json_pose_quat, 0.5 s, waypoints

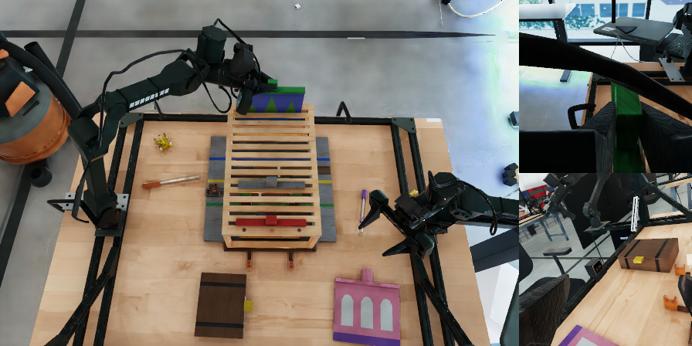R -89 -256 216, -54 84 -10, 82 49 -29, 80. L 297 -8 294, 1 -95 -31, -100 -2 0, 14. Camera -297 12 1047, 41 1 -91, 2 -100 0
{"right": {"position": [-0.089, -0.256, 0.216], "rotation": [0.631, -0.447, -0.590, -0.232], "gripper": 0.080}, "left": {"position": [0.297, -0.008, 0.294], "rotation": [0.413, 0.577, -0.567, 0.418], "gripper": 0.014}}

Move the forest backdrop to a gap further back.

{"right": {"position": [-0.089, -0.256, 0.217], "rotation": [0.631, -0.447, -0.590, -0.231]}, "left": {"position": [0.297, -0.008, 0.255], "rotation": [0.411, 0.575, -0.569, 0.420], "gripper": 0.000}}
